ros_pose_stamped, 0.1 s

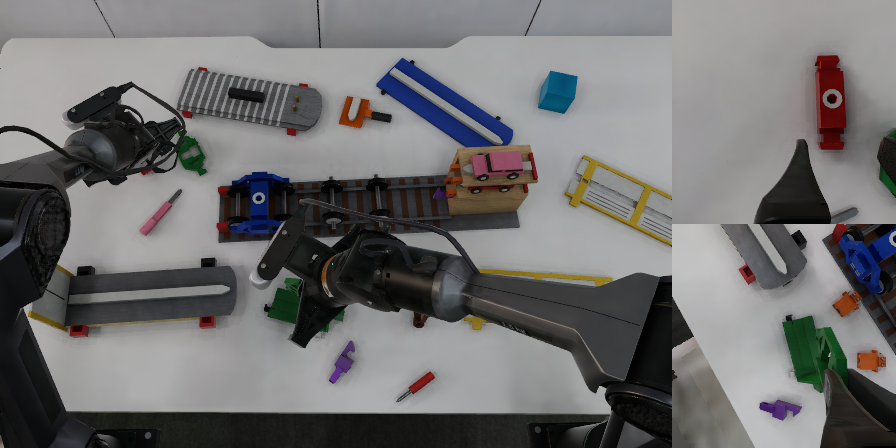R 211 36 138, 18 31 -94, 87 -49 1, 8. L 464 333 62, 39 30 -87, 60 -80 0, 58. Camera 11 5 845, 38 0 -92, -2 -100 -1
right_pose: {position: {x: 0.2111, y: 0.0364, z: 0.1384}, orientation: {x: -0.848, y: -0.498, z: -0.157, w: 0.088}}
right_gripper: {position: 0.0079}
left_pose: {position: {x: 0.4637, y: 0.3325, z: 0.0618}, orientation: {x: -0.916, y: -0.308, z: -0.242, w: 0.082}}
left_gripper: {position: 0.0578}

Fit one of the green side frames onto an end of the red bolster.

right_pose: {position: {x: 0.2112, y: 0.0365, z: 0.1384}, orientation: {x: -0.848, y: -0.498, z: -0.158, w: 0.089}}
right_gripper: {position: 0.0000}
left_pose: {position: {x: 0.4713, y: 0.3324, z: 0.0546}, orientation: {x: -0.917, y: -0.301, z: -0.248, w: 0.079}}
left_gripper: {position: 0.0584}
